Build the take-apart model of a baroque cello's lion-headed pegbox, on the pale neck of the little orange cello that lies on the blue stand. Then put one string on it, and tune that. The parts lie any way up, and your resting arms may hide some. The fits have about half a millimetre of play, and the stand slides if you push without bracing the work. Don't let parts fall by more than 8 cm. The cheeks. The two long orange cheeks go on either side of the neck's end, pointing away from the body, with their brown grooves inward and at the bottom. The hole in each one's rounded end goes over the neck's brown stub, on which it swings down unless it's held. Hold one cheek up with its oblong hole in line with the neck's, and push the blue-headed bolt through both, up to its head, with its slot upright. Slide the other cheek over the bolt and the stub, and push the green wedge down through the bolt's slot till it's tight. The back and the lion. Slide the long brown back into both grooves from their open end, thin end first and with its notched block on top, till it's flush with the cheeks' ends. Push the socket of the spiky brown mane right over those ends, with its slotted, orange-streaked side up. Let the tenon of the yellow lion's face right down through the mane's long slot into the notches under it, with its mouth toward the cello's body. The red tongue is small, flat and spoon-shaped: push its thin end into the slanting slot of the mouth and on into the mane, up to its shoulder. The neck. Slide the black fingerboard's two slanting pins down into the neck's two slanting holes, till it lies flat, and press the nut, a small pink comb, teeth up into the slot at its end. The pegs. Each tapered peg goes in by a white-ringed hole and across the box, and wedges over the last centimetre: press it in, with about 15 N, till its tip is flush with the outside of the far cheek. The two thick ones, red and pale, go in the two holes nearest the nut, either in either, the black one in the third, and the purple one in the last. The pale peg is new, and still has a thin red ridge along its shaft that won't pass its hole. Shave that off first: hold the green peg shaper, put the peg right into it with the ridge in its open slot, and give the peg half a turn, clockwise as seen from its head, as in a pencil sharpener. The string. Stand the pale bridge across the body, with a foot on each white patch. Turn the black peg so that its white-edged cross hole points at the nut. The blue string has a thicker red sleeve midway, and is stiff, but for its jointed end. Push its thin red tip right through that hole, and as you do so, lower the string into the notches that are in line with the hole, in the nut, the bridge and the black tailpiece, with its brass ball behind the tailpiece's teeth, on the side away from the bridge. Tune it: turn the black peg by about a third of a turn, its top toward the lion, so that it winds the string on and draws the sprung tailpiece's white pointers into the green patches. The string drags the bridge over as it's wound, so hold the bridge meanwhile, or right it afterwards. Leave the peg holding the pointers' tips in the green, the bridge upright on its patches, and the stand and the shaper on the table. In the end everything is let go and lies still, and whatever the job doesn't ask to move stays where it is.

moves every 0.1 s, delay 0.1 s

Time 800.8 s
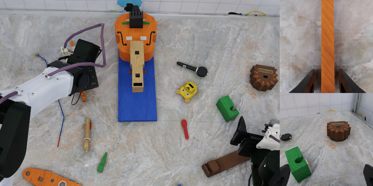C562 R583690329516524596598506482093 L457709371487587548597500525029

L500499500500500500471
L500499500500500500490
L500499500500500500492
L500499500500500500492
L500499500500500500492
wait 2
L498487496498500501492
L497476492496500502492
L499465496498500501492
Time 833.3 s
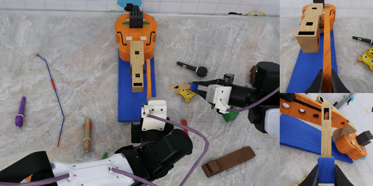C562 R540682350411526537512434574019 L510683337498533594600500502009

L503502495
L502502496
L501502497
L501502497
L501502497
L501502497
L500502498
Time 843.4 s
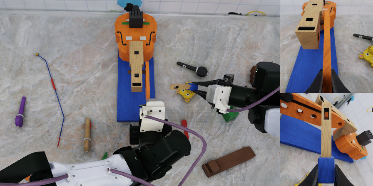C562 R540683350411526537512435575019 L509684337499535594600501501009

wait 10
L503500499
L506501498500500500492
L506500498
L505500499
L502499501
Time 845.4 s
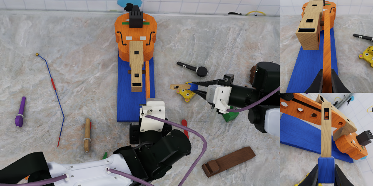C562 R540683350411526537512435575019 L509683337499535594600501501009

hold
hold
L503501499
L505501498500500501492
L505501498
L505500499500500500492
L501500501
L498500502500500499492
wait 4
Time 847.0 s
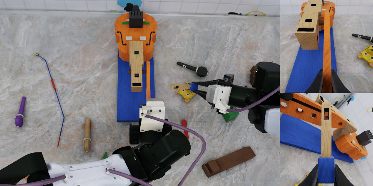C562 R540683350411526537512435575019 L509683336500535594600500500009

L499500500
L497500500
L497500500
L498500500
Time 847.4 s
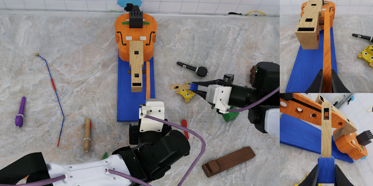C562 R540683350411526537512435575019 L509684336500535594600500500009

hold
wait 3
L498500501
L497500501
L498500501
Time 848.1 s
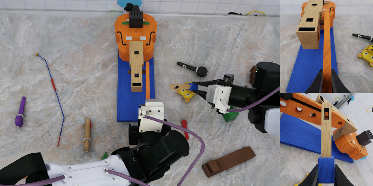C562 R540683350411526537512435575019 L508684336500535594600500500009

L498499501
L496499501
L494499501
L495500501
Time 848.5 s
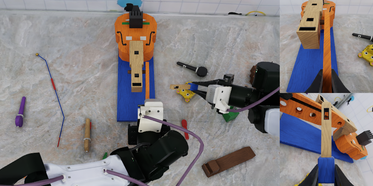C562 R540683350411526537512435575019 L508683336501535593600499499009

L495500501
L496500502
L496500502
L496500501
L496500501
L496500501
L496500501
L496500501
L496500501
L496500501
L496500501
L496500501
L496500501
L497500501
L497500501
L497500501
L497500501
L497500501
L497500501
L497500501
L498500500
L498500500
L498500500
L498500500
L502501499
L507501498499501500492
L507501498
L507500498
L505499500500499500492
L504498503501498500492
L504499502
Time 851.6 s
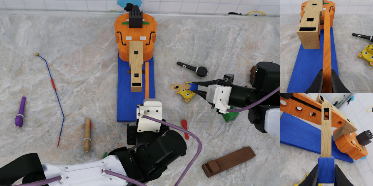C562 R540683350411526537512435575018 L508683336502536593600499499009

L504499502
L504499502
L504499502
L504499502
L504499502
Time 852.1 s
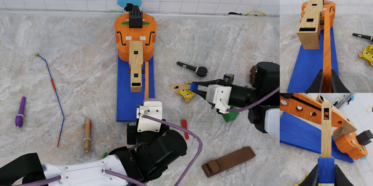C562 R540683350411526537512435575018 L508683336501535594600500499009

L504501502
L504503501
L503505500
L502505499
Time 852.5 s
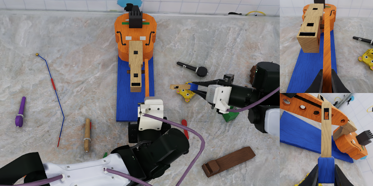C562 R540683350411526537512435575018 L508682337499534594600499501009

L502504498
L502505498
L502504498
L502504498
L502504498
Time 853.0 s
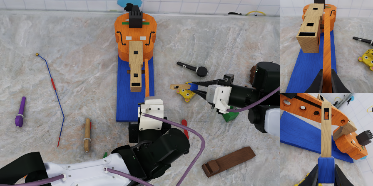C562 R540683350411526537512435575018 L508682337499534594600498502009

L501504498
L501504498
L501503498
L501503498
L501503498
L501503498
L501503498
L501503498
L501503499
L501503499
L504502498
L508500498500500500492
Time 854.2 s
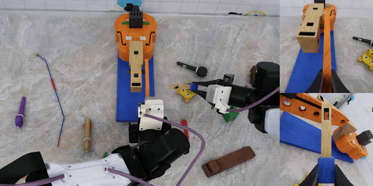C562 R540683350411526537512435575018 L509683337499534594600499502009

L508500498
L508496499
L505493501500501499492
L502492502500502499492
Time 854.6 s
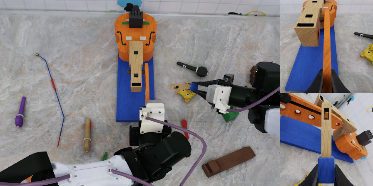C562 R540683350411526537512435575018 L509685336498535594600501502009

L502492502
L503492502
L503492502
L503492502
L503492502
L503492502
L503492502
L503493502
L503493501
L503492501
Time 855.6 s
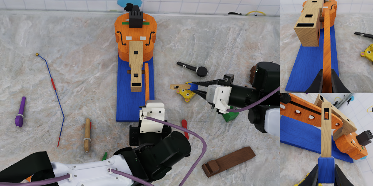C562 R540683350411526537512435575018 L508685336498535594600502501009

L503492500
L503492500501501497492
L503493500501501497492
L502494500
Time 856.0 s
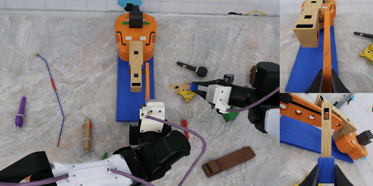C562 R540683350411526537512435575018 L509684337499535593600501501009

L502497500
L501498500
hold
hold
L500498500
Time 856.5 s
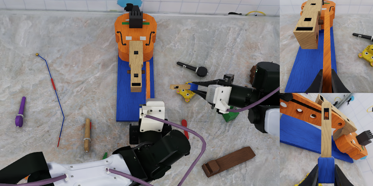C562 R540683350411526537512435575018 L509684337500535594600500500009

L499498500501500500492
L498498500
L498500499
L498501499
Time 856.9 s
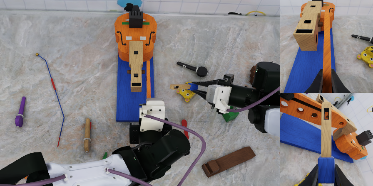C562 R540683350411526537512435575018 L509683337500534594600499500009

L498502500
L498502500
L498501500
hold
hold
